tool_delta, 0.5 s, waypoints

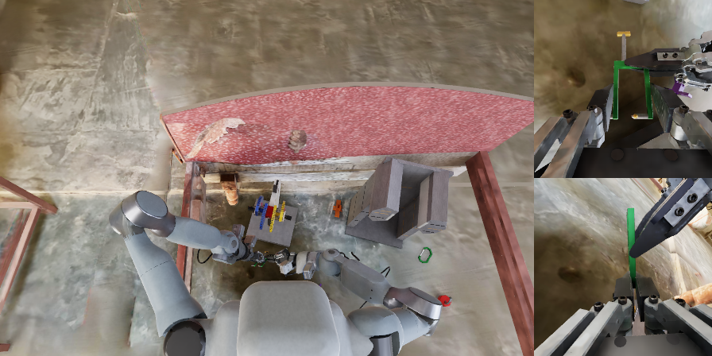R -9 1389 234, -89 43 14, -19 -64 74, 5. L -27 1362 216, 42 91 -6, 89 -42 -15, 39. Camera 1549, 0 91 40, 100 0 0

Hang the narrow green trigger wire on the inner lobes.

R501500500499500501495 L500500500500500501513
